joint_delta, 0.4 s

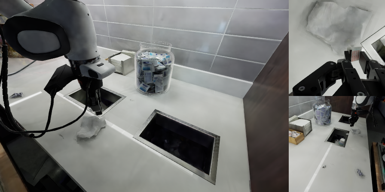R joints -24 2 -6 -141 -1 143 7, 413 -238 66, -1 -1 -100, 61 79 -1, 23. Camera 231 -575 399, 67 44 -60, 57 -82 3

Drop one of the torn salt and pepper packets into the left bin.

R534510536498504513522477
